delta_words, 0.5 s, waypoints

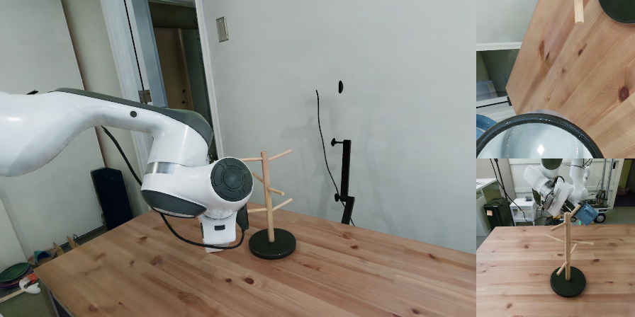R -130 327 651, -32 54 78, 3 83 -56, 8. Camera 542, -3 28 96, 99 12 0

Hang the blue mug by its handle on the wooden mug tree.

R right 54 up 24 away 22 tipaway 22 ccw 8 tipright 9 close 8
